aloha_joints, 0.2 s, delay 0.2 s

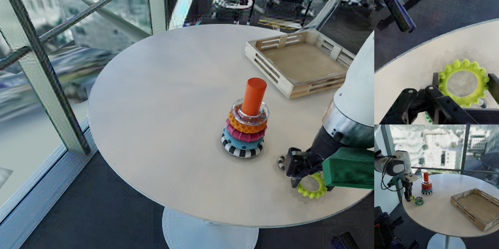R joints 17 13 3 -152 2 165 54, 397 141 36, -1 1 -100, 57 82 1, 66. Camera 285 501 500, 61 -34 -72, -49 -87 0
[0.293, 0.223, 0.046, -2.649, 0.028, 2.878, 0.940, 0.75]

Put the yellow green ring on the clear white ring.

[0.219, -0.021, 0.080, -2.595, 0.313, 2.546, 0.837, 0.30]
